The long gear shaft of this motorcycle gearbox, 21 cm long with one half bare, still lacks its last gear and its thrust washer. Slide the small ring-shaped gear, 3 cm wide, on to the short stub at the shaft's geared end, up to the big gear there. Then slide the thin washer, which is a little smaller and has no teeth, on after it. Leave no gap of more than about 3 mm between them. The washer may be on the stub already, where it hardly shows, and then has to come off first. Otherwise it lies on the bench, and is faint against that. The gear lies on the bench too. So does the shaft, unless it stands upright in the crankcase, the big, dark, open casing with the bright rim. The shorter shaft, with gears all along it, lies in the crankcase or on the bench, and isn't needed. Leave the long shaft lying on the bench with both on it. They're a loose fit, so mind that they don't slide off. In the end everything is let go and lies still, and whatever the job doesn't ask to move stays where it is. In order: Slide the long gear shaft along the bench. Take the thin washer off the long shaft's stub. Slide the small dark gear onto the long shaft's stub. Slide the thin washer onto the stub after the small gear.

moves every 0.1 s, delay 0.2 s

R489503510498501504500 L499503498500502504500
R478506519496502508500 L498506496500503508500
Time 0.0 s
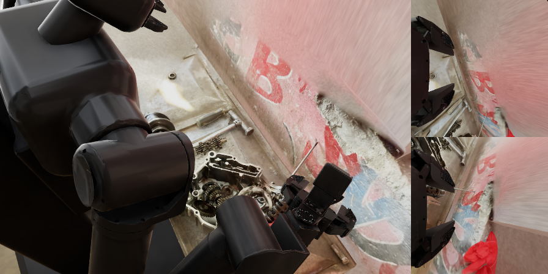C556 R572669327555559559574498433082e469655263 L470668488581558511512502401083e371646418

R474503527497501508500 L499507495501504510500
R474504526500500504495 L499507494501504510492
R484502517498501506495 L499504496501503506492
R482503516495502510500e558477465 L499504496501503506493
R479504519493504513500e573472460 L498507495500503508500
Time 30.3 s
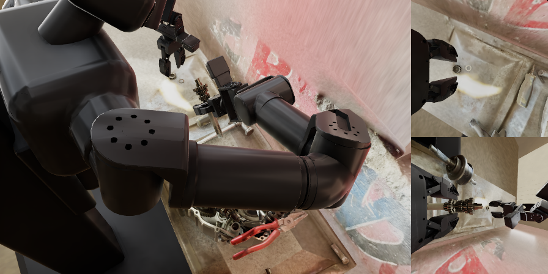C556 R499694417462571560585500553040e549607309 L468718477501600500439500421047e399615464

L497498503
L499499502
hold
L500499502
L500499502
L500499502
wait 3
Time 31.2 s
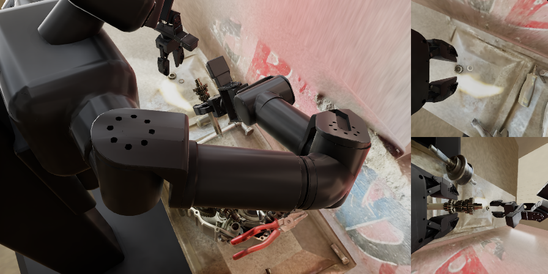C556 R499694417462571560585500553040e549607309 L467717478501600500439501421047e398614464

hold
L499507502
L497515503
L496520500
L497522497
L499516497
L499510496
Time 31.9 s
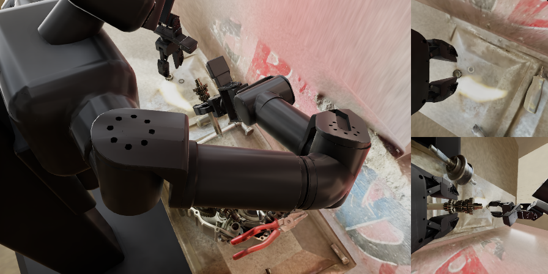C556 R499694417462571560585500553040e549607309 L466723480501600501439502421047e398616464

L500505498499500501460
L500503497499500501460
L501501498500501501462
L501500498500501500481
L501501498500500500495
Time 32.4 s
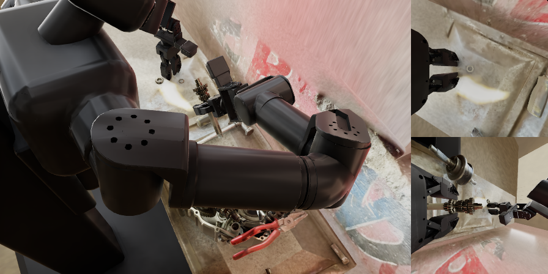C556 R499694417462571559585500553040e549607309 L466726480500600500439500421005e399618463

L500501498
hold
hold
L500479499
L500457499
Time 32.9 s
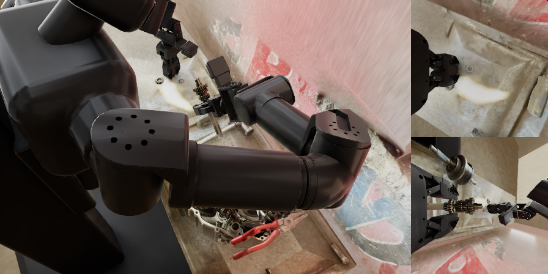C556 R499694417462571559585500553040e549607309 L466726480500600500439500420000e399617464

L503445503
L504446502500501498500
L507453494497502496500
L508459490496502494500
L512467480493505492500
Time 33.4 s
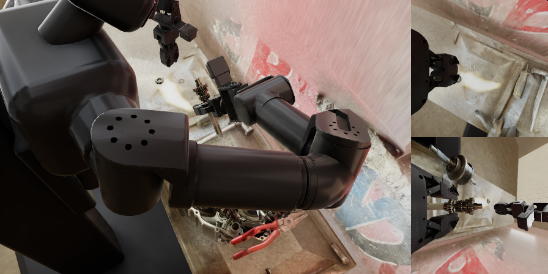C556 R499694417462571559585500553040e549607309 L467703477501600497438499421000e394607465

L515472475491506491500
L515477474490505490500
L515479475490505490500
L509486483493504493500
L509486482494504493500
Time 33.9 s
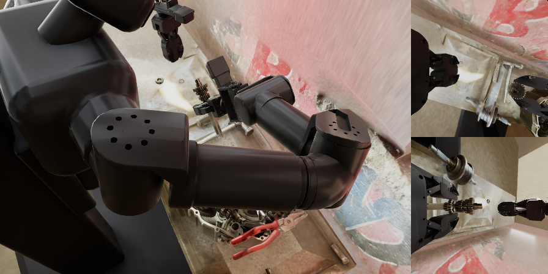C556 R499694417462571559585500553040e549607309 L474690463516596479430496428000e388599465

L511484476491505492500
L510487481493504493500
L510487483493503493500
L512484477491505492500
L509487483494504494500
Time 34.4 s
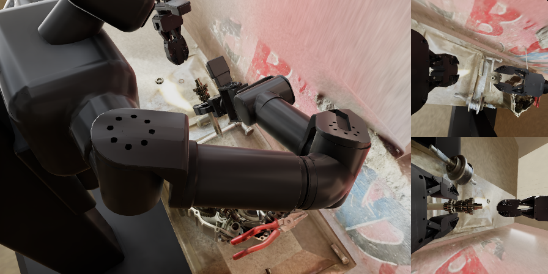C556 R499694417462571559585500553040e549607309 L480683451526590464424496435000e385596464

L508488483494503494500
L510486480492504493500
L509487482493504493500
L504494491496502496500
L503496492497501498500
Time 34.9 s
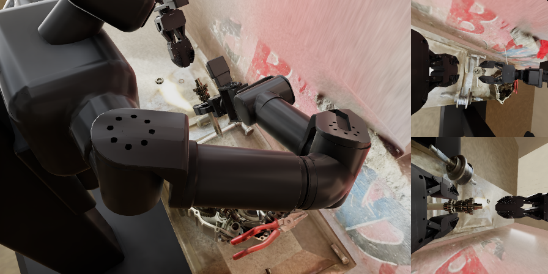C556 R499694417462571559585500553040e549607309 L485676442533581452419498441000e384595464

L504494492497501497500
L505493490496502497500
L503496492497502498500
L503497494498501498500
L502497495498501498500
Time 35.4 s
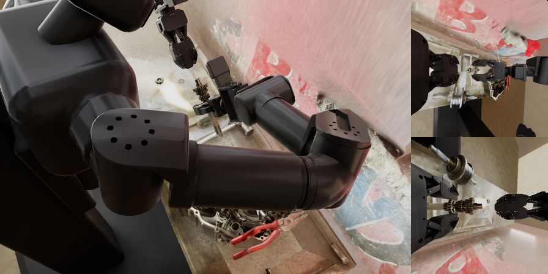C556 R499694417462571559585500553040e549607309 L487673437536576445417499444000e384595464

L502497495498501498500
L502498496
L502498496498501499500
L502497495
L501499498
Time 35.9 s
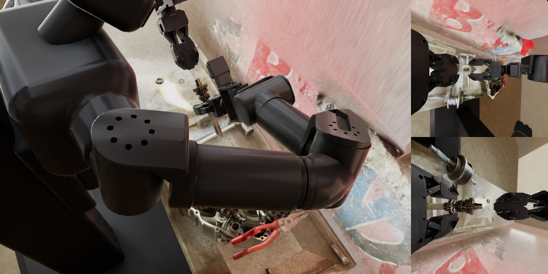C556 R499694417462571559585500553040e549607309 L489672434537573442416500446000e384596464

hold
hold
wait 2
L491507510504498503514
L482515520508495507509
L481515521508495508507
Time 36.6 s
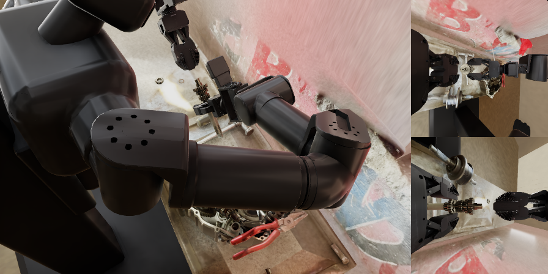C556 R499694417462571559585500553040e549607309 L488672434537573443416500446002e384595464

L481515520508495508508
L479516523509495508508
L482514520508496507506
L481515520508495508510
L479517522510495509509
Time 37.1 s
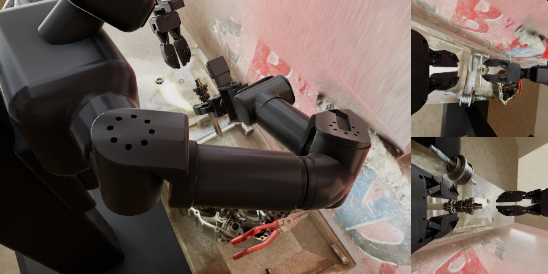C556 R499694417462571559585500553040e549607309 L479679445531585457421497438014e382592463

L481514520509496507506
L482514519508496507511
L478517523509494509509
L482515518508495507507
L483515517508496507510
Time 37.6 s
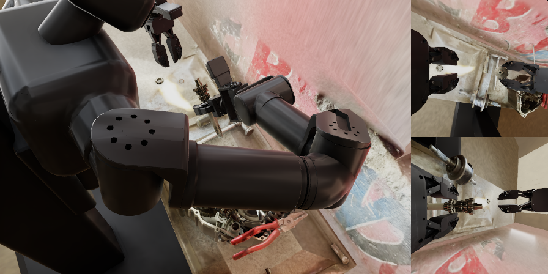C556 R499694417462571559585500553040e549607309 L468688457519595476429497430028e381592463

L479517521509495509509
L482515517508496508506
L483516515507496507509
L482520518508496507508
L485517515506497506506
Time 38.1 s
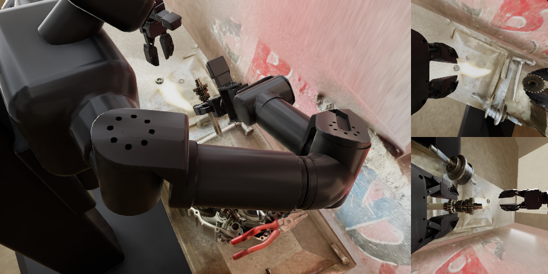C556 R499694417462571559585500553040e549607309 L460695466509599490435498424039e383594463

L489522509504498504505
L492527507503498503500
L492526504502498503500
L496521502
L498518501
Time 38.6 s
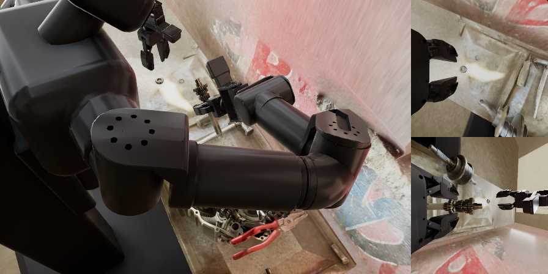C556 R499694417462571559585500553040e549607309 L454707473501600500439500421047e386600464

L499515500
L499512500
L499510500
L499508500e500509498
L500507500e499509498
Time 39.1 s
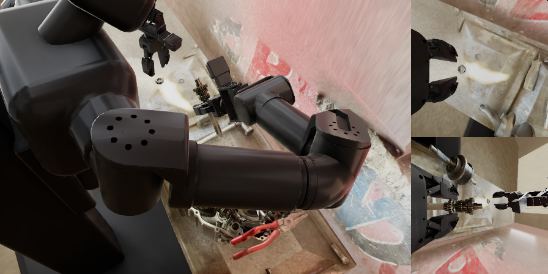C556 R499694417462571559585500553040e549607309 L454714473500600500439500421047e387605464

L499507499
L499506500
L501505501
L501504501
L500502501
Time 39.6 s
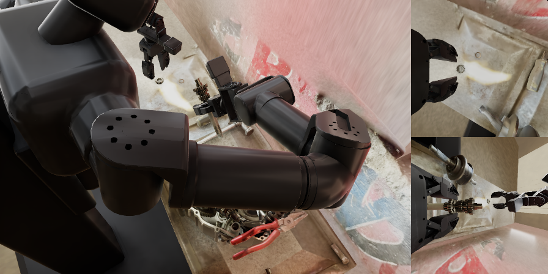C556 R499694417462571559585500553040e549607309 L454717473500600500439500420047e388607463

hold
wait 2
L500512500
L500524500
L499523498
L499517499
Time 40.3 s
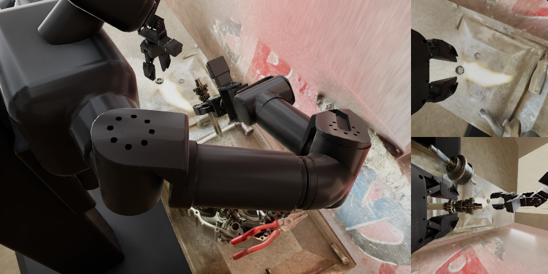C556 R499694417462571559585500553040e549607309 L454722473501600501439501421047e388609463

L500508500500500500460
L499503499500500500460
L500500500500500500462
L500500499500500500470
L500500499500500500470
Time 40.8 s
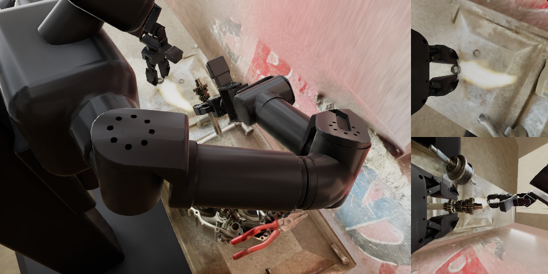C556 R499694417462571559585500553040e549607309 L454726473500600500439501421031e390612462

L500500500500500500470
L500478500
L500457500
L504446504
L505446502500501499490
L510453495497502496490
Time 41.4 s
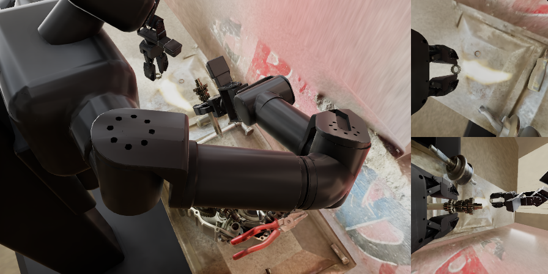C556 R499694417462571559585500553040e549607309 L453716472500600500439499421031e387607463

L514458492496503494490
L519466484493505492490
L524472479491506490490
L524477478490505490490
L523479479491505490490
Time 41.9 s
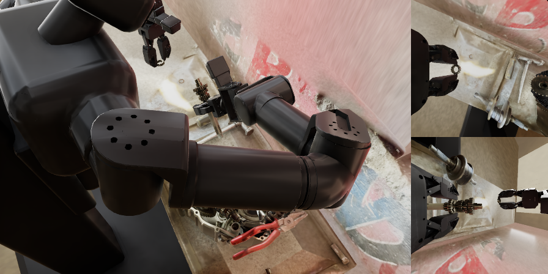C556 R499694417462571559585500553040e549607309 L459695465508599489434497425031e383595463

L517485487494504493490
L517485487494504493490
L521483481491505491490
L517485485493504493490
L516486486494504493490
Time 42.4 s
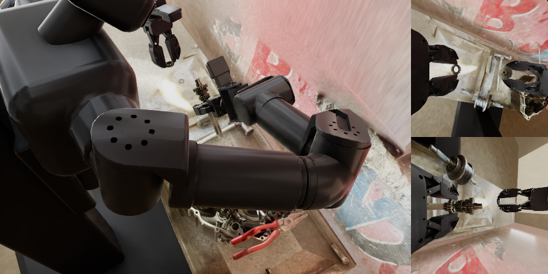C556 R499694417462571559585500553040e549607309 L470687454521594472427496432031e381591463

L521483480491505491490
L517486484493504493490
L516487484493504493490
L518485482492504493490
L517487484493504493490
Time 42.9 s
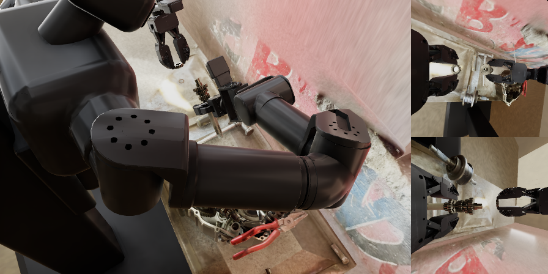C556 R499694417462571559585500553040e549607309 L479679443531584456421497439031e382592463

L511491491496502496490
L508493493497502497490
L509492492496502496490
L509492492496502496490
L507494493497502497490
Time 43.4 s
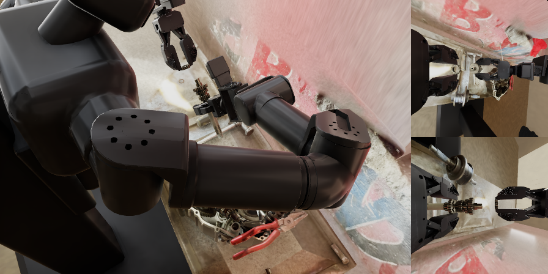C556 R499694417462571559585500553040e549607309 L484675438535578448418498443031e383594463

L506495494498502498490
L505496495498501498490
L505495497
L505496497499501498490
L505496497498501498490
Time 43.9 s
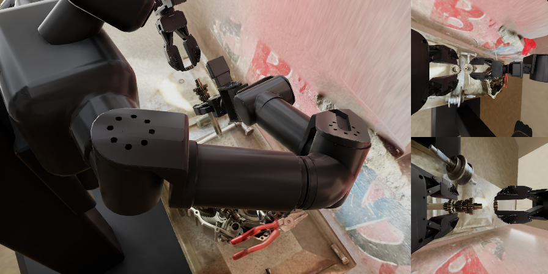C556 R499694417462571559585500553040e549607309 L487673434537574443416499445031e384596464

L505496497
L503497498499501499490
L502497499
L502498501
L501499501
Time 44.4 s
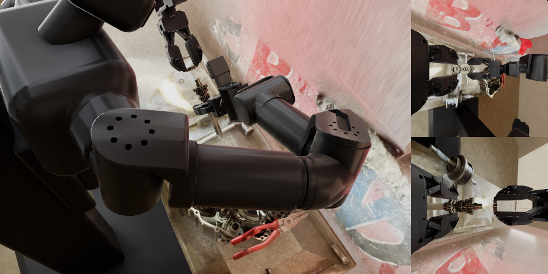C556 R499694417462571559585500553040e549607309 L489672433537571441416499446031e385597464

L501498500
L501499501
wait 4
L503502495
L506504490
L507505488
L506506488
L505506491
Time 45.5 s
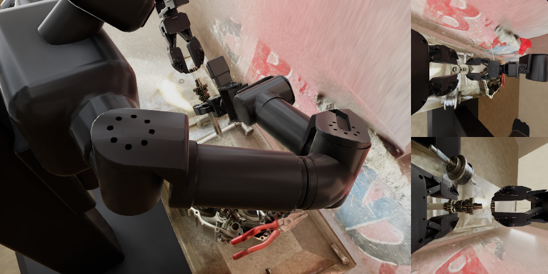C556 R499694417462571559585500553040e549607309 L491673430537571441415500447031e386599464

L503507492
L501505496
L499503498
L499502499
L499502499
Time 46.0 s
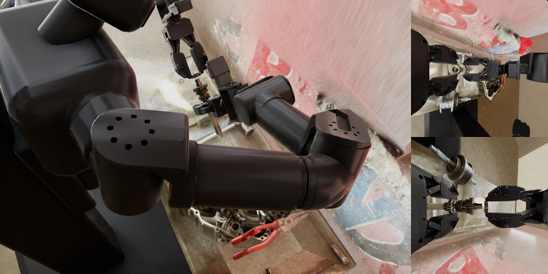C556 R499694417462571559585500553040e549607309 L493674428538571441415500447031e388601464

L498502499
L498502499
L499502499
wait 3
L500502499
L501503498
L502504496
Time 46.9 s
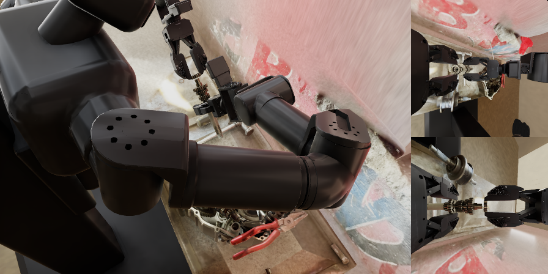C556 R499694417462571559585500553040e549607309 L492675427537571441415500447031e388601464

L501502497
L501502497
L502503497
L502504496
L502503497
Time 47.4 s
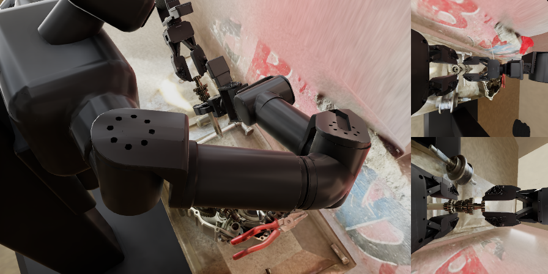C556 R499694417462571559585500553040e549607309 L493676426537571441415500447031e388603464

L502503497
L502503497
L502504497
L502502498
L502503498
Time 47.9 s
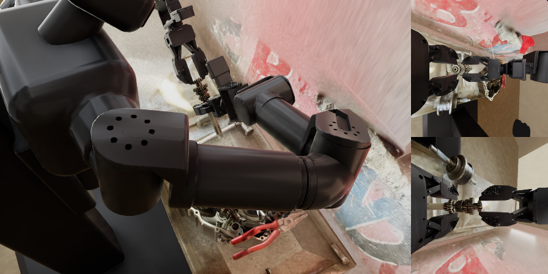C556 R499694417462571559585500553040e549607309 L494678425537571441415500447031e389604465

L502504497
L502504496
L501502498
L502502498
L502503497
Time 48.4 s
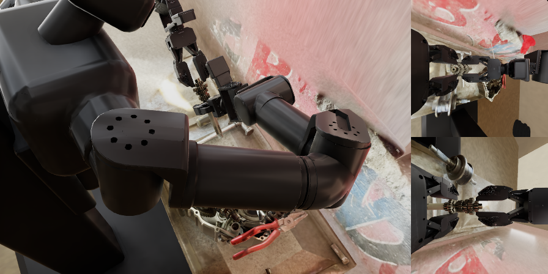C556 R499694417462571559585500553040e549607309 L495679424537571441415500447031e390606465

L502504496
L501503497
R498498501 L501502498
R498498501 L500500500
R498498501
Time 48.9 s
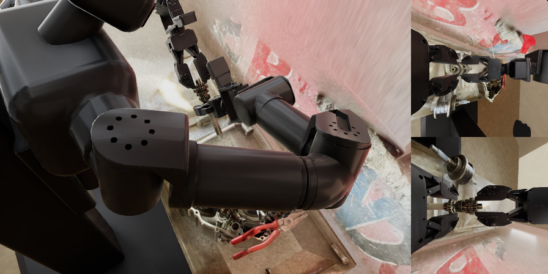C556 R500695416463572559585500553040e549607309 L495680423537572441415500447031e391606465

R498497501
R498498501
R498498501 L500499501500500500514
R499498501 L500499501500500500509
R499498501 L499498502500500500507
R502501500 L498496503
R502502500 L492485514
R502503499 L487474523
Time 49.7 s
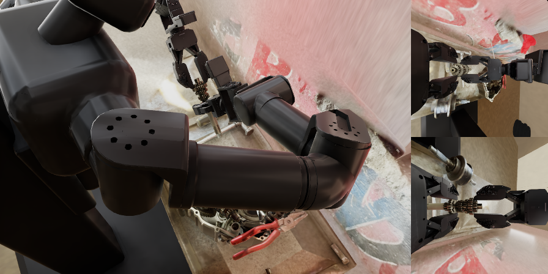C556 R499694417462571560584500553040e549607309 L495680423537572441415500447039e390606464

R502502499 L488487532506496504500
R501502498 L489505534510494508500
R501502499 L490513530511495509500
L491516531511494509500
L496510518507496505500
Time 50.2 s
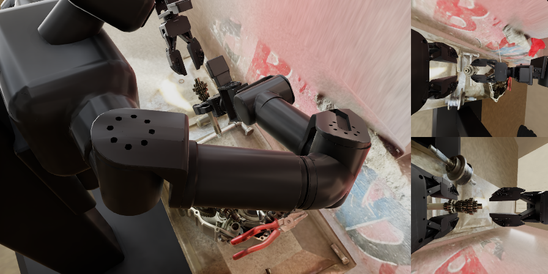C556 R499694417462571560585500553040e549607309 L488679438533581451419497441039e387599464

L496510517507496506500
L493516525510495508500
L496511517507497505500
L494511517507496506500
L492516525509494509500
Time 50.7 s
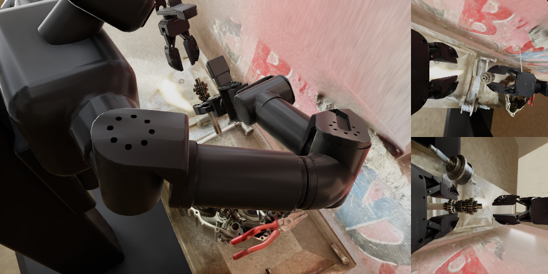C556 R499694417462571560585500553040e549607309 L485685448526590466424497435039e389601465

L495511517506496506500
L495512517507497506496
L492516525510495509500
L495512516506496506500
L495513517506496506500
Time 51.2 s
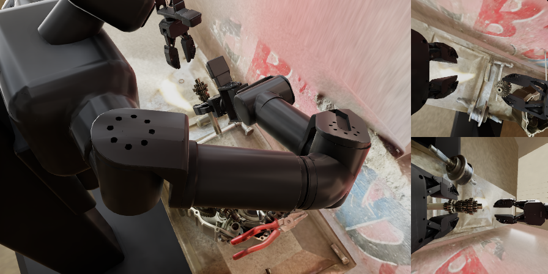C556 R499694417462571560585500553040e549607309 L480693461514598484432497427037e394607465

L492518525509494509500e515518498
L496514515506496506500e511515498
L497519510504498504500
L494527515506497505500
L495533509504497504500
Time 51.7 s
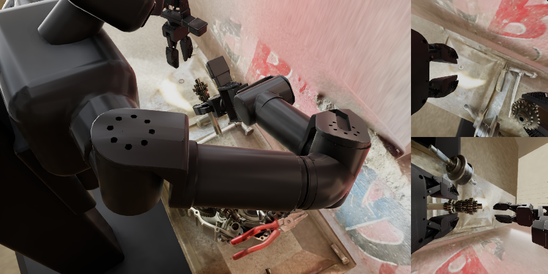C556 R499694417462571560585500553040e549607309 L477701470505600496437500423036e400614465

L498530504
L498526502501500502500
L498521500
L500518498
L500514500
